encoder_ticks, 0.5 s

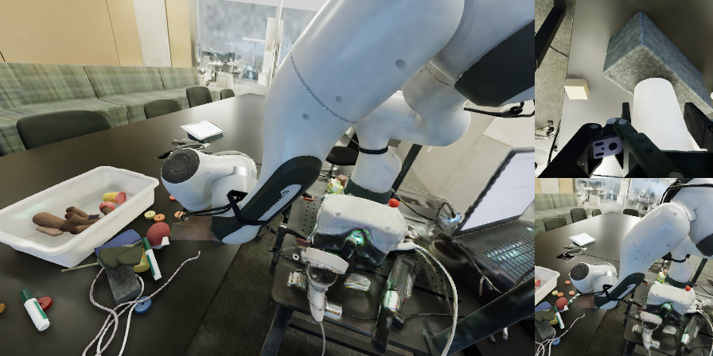R joints 86 51 -48 -133 19 151 99, 431 137 97, 12 -53 -84, 96 29 -5, 51. Camera 193 562 563, 17 -84 -52, -95 -28 15
3026,2628,1506,533,2260,3771,3174,51

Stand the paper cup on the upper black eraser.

3036,2667,1504,543,2261,3790,3203,51
